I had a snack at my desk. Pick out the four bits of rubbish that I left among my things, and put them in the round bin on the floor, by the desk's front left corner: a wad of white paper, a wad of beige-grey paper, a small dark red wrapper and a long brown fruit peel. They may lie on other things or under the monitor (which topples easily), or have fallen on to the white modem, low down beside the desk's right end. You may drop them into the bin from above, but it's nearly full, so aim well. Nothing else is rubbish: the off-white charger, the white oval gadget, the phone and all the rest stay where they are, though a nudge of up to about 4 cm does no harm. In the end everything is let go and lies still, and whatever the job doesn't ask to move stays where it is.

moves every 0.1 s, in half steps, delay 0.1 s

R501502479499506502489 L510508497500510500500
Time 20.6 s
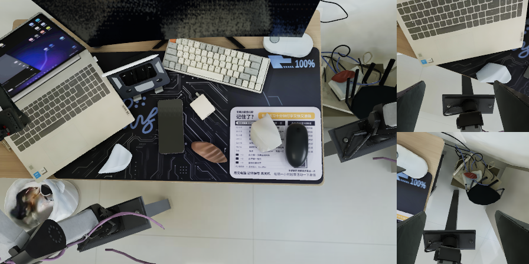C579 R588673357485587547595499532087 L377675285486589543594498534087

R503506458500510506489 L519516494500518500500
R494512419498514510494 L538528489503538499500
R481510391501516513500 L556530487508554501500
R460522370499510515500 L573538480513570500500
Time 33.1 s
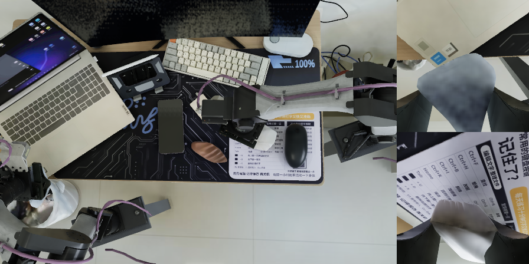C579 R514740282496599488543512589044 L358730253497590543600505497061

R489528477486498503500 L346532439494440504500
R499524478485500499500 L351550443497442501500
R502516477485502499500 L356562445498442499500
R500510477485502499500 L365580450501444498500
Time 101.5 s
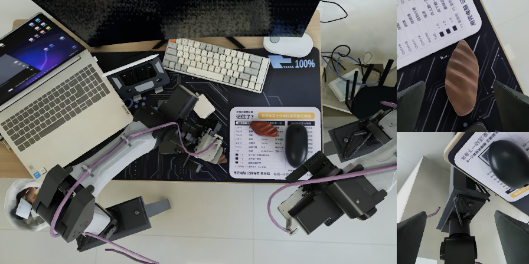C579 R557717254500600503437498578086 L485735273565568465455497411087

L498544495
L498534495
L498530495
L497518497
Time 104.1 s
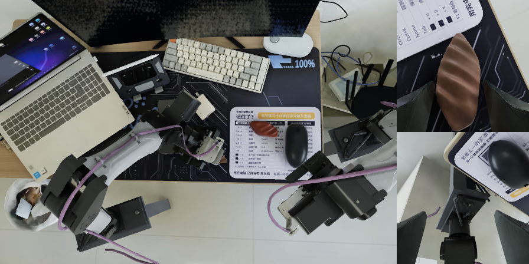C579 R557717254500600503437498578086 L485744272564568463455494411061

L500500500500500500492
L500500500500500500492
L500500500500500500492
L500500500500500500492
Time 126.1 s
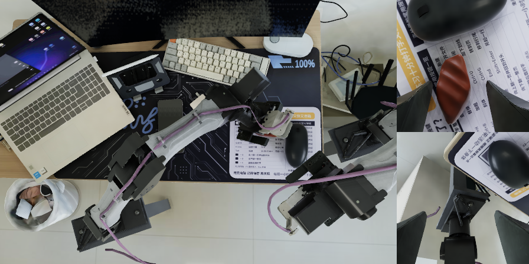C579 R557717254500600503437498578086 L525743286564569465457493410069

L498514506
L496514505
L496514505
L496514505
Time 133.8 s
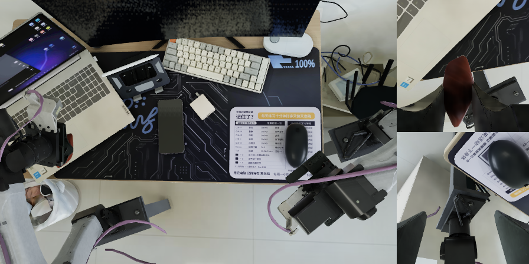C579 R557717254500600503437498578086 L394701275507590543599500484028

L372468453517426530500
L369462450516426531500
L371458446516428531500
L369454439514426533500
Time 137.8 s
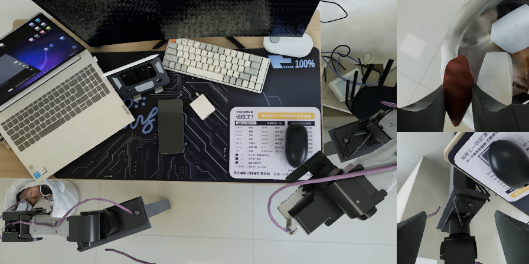C579 R557717254500600503437498578086 L283859208441575470451496587028

L451462495501500513500
L453462495501500513500
L453462495501500513500
L453462495500500513500
L453462494500500513500
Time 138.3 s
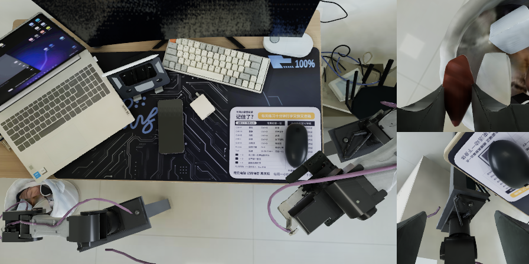C579 R557717254500600503437498578086 L283859208440575470452496587028

L453462494500498513500
L453462494500498513500
L451462493500498513500
L453462494500498513500
L451462493500498513500
L453462494500498513500
L453462494500500513500
L453462494500500513500
L455462494500498513500
L455462494500498513500
L455464494500498513500
L455464494500500513500
L455462494500498513500
L455464494500498513500
L455464494500500513500
L455464494500500513500
L455464494500500513500
L439454497500498513500
L425444502501498513500
L416440508501498513500
L421442512500500513500
L435452510500500513500
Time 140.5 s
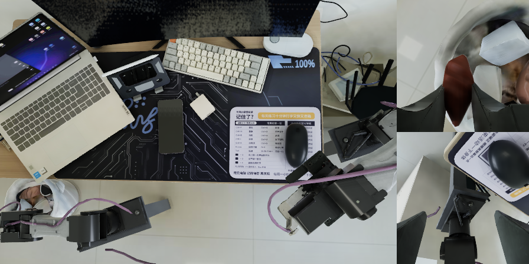C579 R557717254500600503437498578086 L276855207439573470451494587028

L453464511498500510500
L472478511
L479484509
L479482505
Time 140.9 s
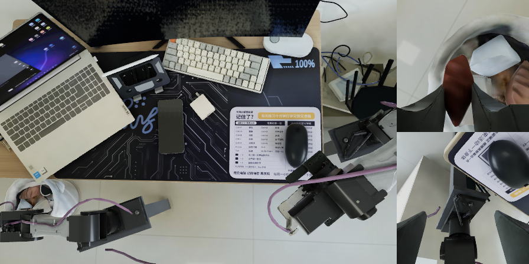C579 R557717254500600503437498578086 L272852208437572471451493587028

L475478504498498506500
L473474505500498506500
L473474505500498506500
L473474505498498506500
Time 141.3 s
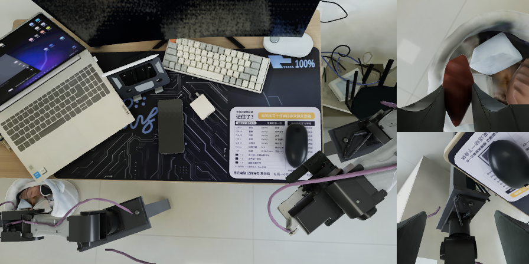C579 R557717254500600503437498578086 L272853208437572471451493587028

L473474505497500508500
L471472504497500508500
L471474504497500508500
L471474504497500508500
L471474504497500508500
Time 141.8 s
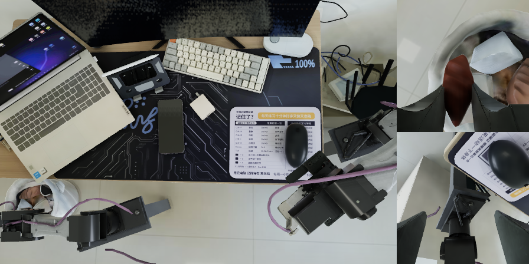C579 R557717254500600503437498578086 L272853208438573471451493587028

L473474505497500508500
L473474503497500508500
L477478504498500506500
L478478501498498506500
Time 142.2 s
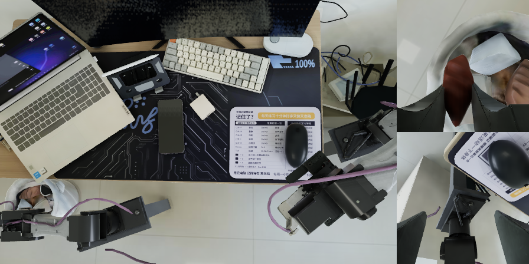C579 R557717254500600503437498578086 L272852208437572471451493587028

L476478502498498506500
L478478501498498506500
L478478502498498506500
L482482502
L482480502
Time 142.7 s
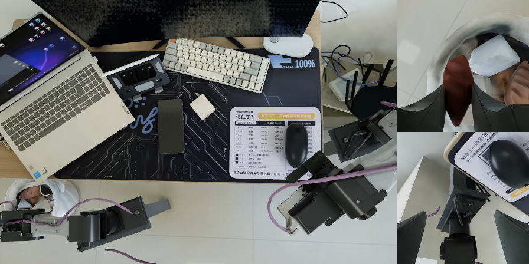C579 R557717254500600503437498578086 L271852208437572470451493587028

L482480502
L482482502
L482482502
L482482502
L482482502498500506534
L482482502498500506534
L482482502500500504521
L483482500
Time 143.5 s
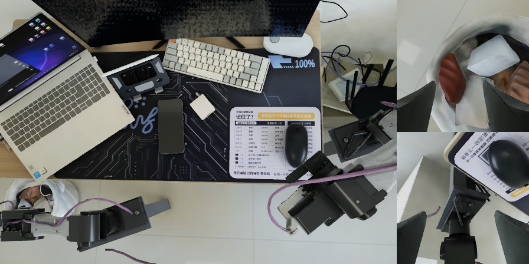C579 R557717254500600503437498578086 L271852209437572470451493587061

L483482500
L482482502
L482482502
L482482502
L482482502
L482482502
L483482500
L483482500
L485484501
L483482500
L483482500
L483482500
L483482500
L483482500
L485484501
L485484501
L485484501
L485484501
L485484501
L485484501
L485484501
L485484501
L485484501
L487486501
L491492501
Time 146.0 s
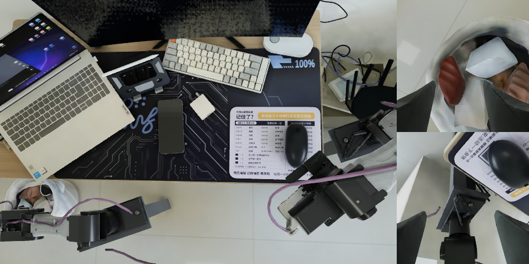C579 R557717254500600503437498578086 L270851209436571470451493587061

hold
hold
hold
L506496502500500500526
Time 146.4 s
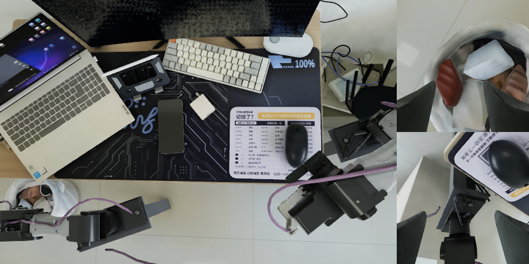C579 R557717254500600503437498578086 L269850209436571470451492587061

L508488503500500500526
L518474504498500499515
L523462506
L533448510
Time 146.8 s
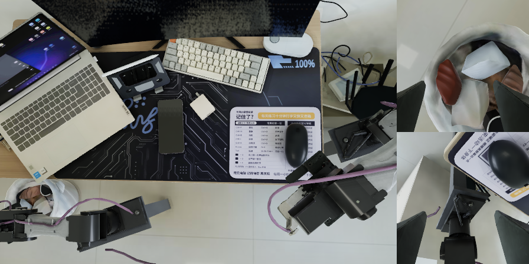C579 R557717254500600503437498578086 L269846209434569471452491587087

L539440510
L540440508
L538446507500498496500
L537460505500496496500
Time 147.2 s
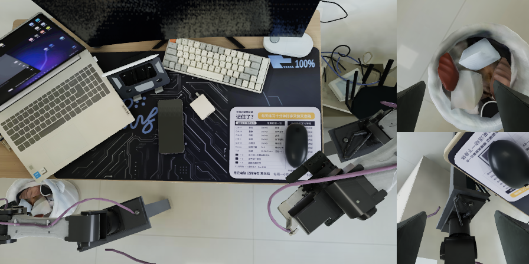C579 R557717254500600503437498578086 L272834212434569471452491588087

L535474502498496493500
L530492500498498493500
L525502496
L521508495
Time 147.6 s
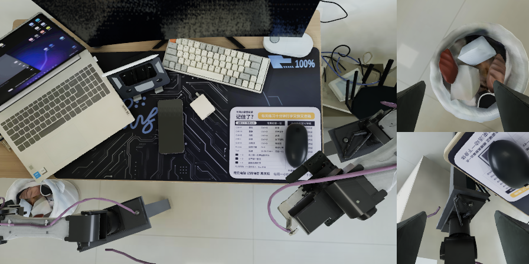C579 R557717254500600503437498578086 L274828213434569471452491587087

L521510495
L517508495
L517508495
L517508495
L517508495
L517508495
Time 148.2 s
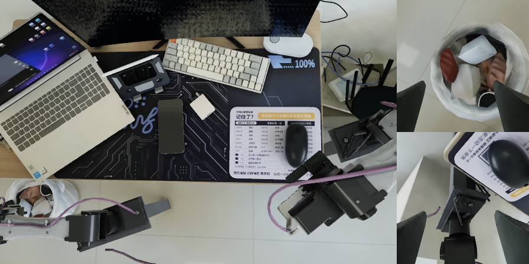C579 R557717254500600503437498578086 L275828213435570471452491587087

L515506495
L510504495
L503502497
hold
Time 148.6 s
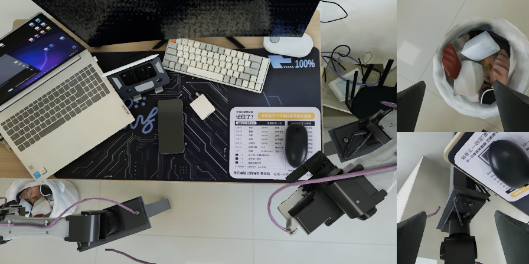C579 R557717254500600503437498578086 L277829213436571470452492587087

hold
hold
hold
hold
